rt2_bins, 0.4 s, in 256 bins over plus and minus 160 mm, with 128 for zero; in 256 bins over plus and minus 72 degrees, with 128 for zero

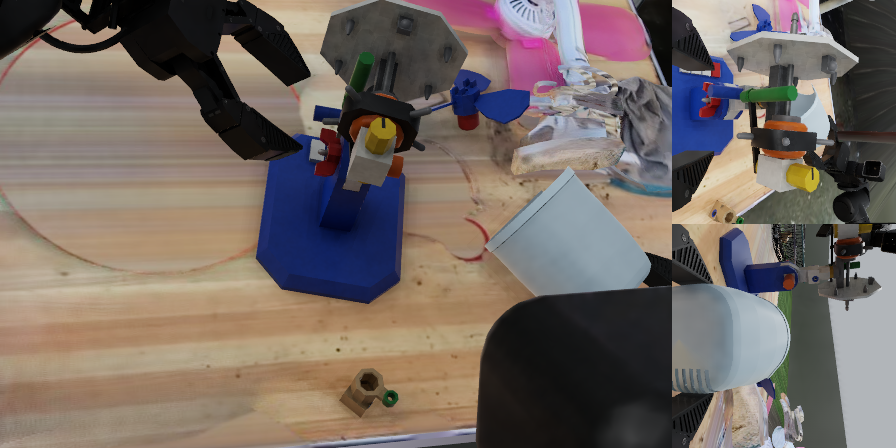R 379 -313 50, 79 61 -7, 61 -79 -3, 95. L 496 12 183, -16 -74 -66, -97 23 -2, 76. Camera 4 201 850, 48 -26 -84, -16 -96 21

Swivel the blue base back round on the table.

0 128 128 128 128 128 128 55 133 102 64 122 131 126 74
